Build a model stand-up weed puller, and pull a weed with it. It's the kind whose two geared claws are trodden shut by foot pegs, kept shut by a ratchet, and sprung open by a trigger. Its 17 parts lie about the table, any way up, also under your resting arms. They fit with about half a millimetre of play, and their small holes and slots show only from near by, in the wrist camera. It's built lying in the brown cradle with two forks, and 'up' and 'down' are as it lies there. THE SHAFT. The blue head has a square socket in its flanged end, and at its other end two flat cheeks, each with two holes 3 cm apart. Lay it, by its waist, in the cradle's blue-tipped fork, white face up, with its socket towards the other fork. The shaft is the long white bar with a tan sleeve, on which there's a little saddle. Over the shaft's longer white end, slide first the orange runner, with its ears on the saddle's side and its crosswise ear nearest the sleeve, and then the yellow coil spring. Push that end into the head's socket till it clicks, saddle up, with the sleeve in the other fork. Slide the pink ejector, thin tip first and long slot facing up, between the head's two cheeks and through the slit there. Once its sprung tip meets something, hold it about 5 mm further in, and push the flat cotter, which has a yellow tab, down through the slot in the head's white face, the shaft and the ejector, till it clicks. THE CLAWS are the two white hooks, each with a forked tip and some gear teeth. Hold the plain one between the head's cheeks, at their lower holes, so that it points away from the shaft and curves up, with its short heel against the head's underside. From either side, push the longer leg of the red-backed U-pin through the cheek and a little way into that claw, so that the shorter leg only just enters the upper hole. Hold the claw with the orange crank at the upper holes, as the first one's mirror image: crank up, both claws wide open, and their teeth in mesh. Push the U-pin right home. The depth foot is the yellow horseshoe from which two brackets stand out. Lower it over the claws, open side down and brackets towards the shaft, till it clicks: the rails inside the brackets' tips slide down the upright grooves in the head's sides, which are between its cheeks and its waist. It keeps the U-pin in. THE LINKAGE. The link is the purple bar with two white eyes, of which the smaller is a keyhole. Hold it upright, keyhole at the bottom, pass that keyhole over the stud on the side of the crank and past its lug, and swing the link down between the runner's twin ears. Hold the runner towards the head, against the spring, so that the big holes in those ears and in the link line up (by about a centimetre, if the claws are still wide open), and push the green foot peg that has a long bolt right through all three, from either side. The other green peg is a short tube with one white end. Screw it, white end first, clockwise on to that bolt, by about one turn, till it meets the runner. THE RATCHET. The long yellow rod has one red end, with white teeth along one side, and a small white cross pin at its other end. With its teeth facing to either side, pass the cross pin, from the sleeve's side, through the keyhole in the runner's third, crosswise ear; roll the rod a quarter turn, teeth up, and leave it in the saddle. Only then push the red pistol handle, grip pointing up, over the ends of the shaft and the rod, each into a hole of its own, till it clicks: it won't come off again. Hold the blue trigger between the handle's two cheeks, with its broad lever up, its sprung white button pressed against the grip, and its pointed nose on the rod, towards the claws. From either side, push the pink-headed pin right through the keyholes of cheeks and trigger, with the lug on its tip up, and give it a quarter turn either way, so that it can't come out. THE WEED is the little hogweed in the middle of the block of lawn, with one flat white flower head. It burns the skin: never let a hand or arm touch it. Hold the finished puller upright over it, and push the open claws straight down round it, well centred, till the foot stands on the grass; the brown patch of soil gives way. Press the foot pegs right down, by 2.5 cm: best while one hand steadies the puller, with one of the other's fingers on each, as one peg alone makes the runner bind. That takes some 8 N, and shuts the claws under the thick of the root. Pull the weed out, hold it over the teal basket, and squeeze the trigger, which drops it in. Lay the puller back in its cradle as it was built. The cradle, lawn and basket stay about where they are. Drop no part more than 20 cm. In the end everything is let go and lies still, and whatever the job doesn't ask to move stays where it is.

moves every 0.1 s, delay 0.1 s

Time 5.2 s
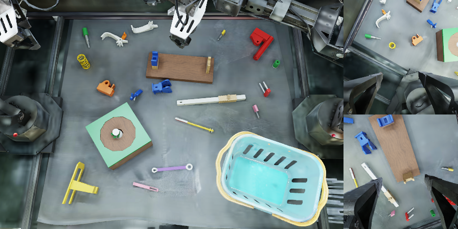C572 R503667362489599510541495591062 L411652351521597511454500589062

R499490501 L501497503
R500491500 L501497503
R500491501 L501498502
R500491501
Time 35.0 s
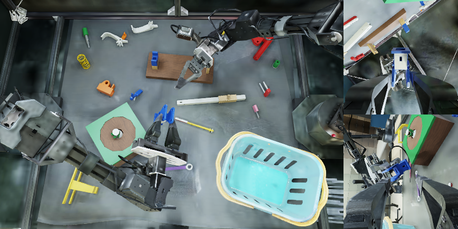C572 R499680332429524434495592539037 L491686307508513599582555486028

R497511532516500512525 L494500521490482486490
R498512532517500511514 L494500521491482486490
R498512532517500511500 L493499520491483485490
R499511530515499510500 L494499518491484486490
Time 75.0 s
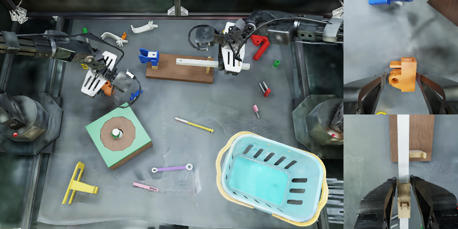C572 R531694352476597506508496600018 L442719344499600501543500590045

L499501499500499500460
L499501499499500501460
L499501499499499501460
hold
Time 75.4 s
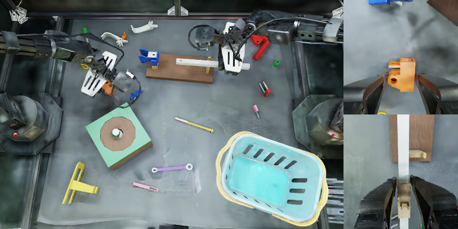C572 R531694352476597506508496600018 L442719344499600501544500590042

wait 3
R500486499 L500488499
R500473499 L500475499
R501478490494499498490 L512466497500497499490
R501491480489499496490 L526463495502494498490
R502501478488499496490 L528469492502494498490
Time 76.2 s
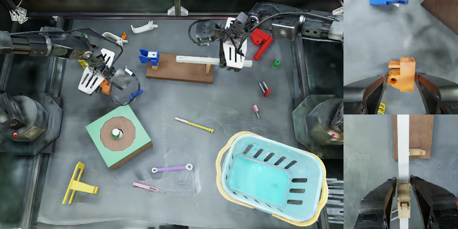C572 R531687350477597502508500600018 L442713342496600499540503591042

R501508478487499496490 L532473487501494498490
R501513476486498495490 L535475484501492497490
R501515475485498495490 L537477481501492498490
R501514474485498496490 L536478477501493498490
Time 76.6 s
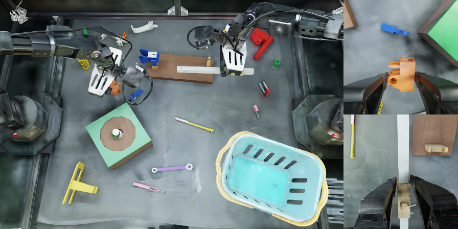C572 R532688343481597487507515599018 L451705338496600499531502595042

R501513474485498496490 L535478476501492498490
R501512474485498496490 L533478476501492498490
R501511473484498496490 L531478473501492499490
R502510473484499496490 L530478471501492499490
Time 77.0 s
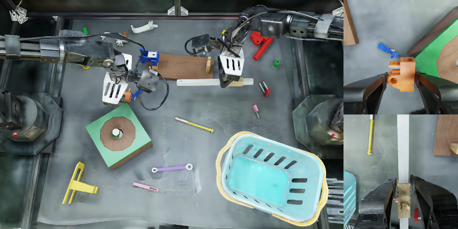C572 R531691336485594470506531595018 L461700329496600499520502598042

R502508473485499496490 L529478470501493498490
R502507473484499497490 L527478469501493498490
R502507472483498497490 L525477468501492498490
R502506473484498497490 L523477468501493498490
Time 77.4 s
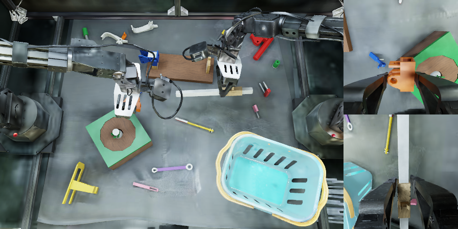C572 R530693329486588455506547588018 L469694319495600499510502600042

R502505470481498497490 L525479470500494498490
R501503466478499497490 L527481473500494497490
R500501465476499497490 L526485483500497497490
R500499466476499498490 L525489491
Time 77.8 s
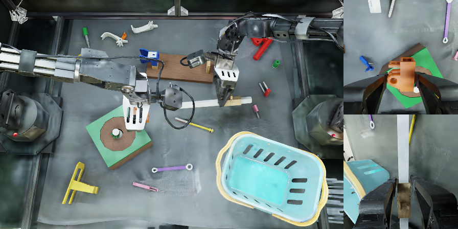C572 R529693320488576437506564576018 L476690309495600499502502600042

R499495468476499499490 L518492497
R498493469476500499490 L511492498
R496492472476501500490 L507492499
R495491474476501501490 L506492499
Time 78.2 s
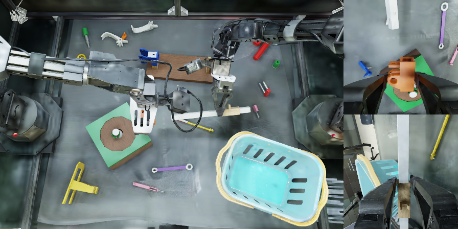C572 R527691312486557419506582557018 L479689308495600498502502600042

R495489478476502502490 L506492499
R495489480476502502490 L506492499
R498493485483501501490 L506492499
R498493488485501501490 L506492499
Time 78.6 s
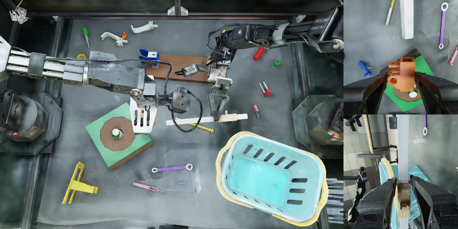C572 R524687307482535408504594535018 L479689308495600498502502600042

R497493489485502501490 L506492499
R497493490485502502490 L506492499
R500496491489501501490 L506492499
R500497492491501501490 L506492499
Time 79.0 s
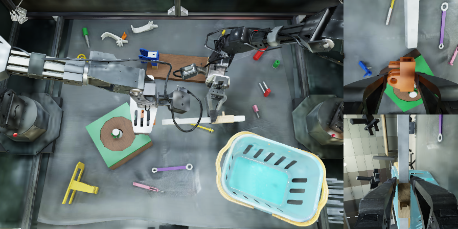C572 R521684306477521405502598521018 L479689308495600498502502600042

R500496493490501501490 L506492499
R499496493489501501490 L506492499
R499495493488501501490 L506492499
R500497493491501501490 L506492499
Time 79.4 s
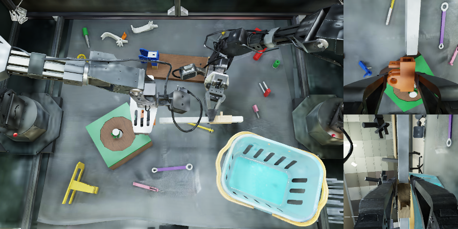C572 R520683306474511404500599511018 L479689308495600498502502600042

R502500494494500500490 L506492499
R504501494496499500490 L505493499
R505502494497499499490 L503495499
R505501494 L502496499
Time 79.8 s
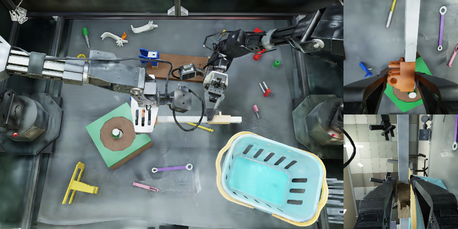C572 R519682306473506404498600507018 L481688308497600498501502600042

R505502494 L501497499
R504502495 L501497499
R505502494 L501497499
R505502494 L501497499
R505502494 L501497499
R505502494 L500498499
R505502494 L500498499
R504502495 L500498500
R504502495
R503501495 L500498500
R504502496
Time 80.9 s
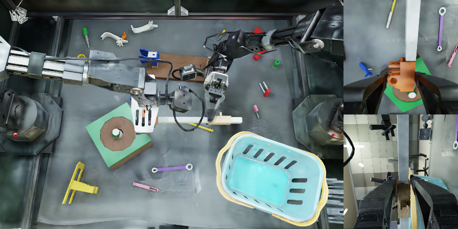C572 R519682305473506404499600506018 L481688308497600498501502600042

R504502496
R503501496
R503501497
R503501496
R503501496
R503501496
R502502497
